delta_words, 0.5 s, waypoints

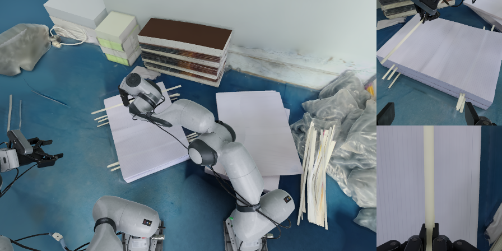R -291 1060 757, -13 92 37, -32 -40 86, 11. L -576 869 356, 50 69 52, 72 0 -69, 89. Camera 1237, 0 88 47, 100 1 0

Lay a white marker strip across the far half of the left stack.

R left 10 down 16 near 3 tipnear 1 ccw 1 close 11 L right 0 tipaway 0
